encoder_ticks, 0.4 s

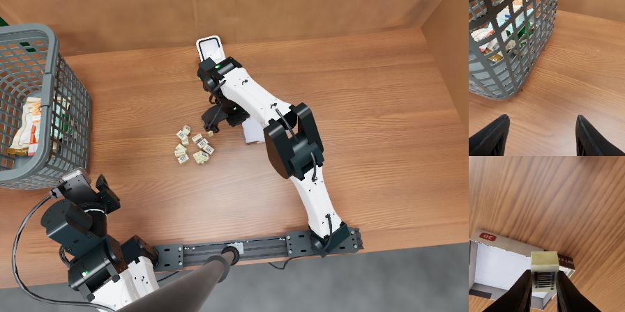R joints 31 136 117 -76 9 -84, 400 -43 65, 6 -15 -99, 90 43 -2, 19. L joints 32 17 25 -39 8 4, 190 336 193, 80 32 -50, 37 -93 0, 52. Camera 20 -10 824, 32 -2 -95, -9 -100 -1
2404,3592,3380,1187,2149,1097,19,2416,2243,2335,1602,2136,2098,52

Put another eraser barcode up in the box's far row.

2319,3609,3415,1168,2136,1155,12,2416,2243,2335,1602,2136,2098,53
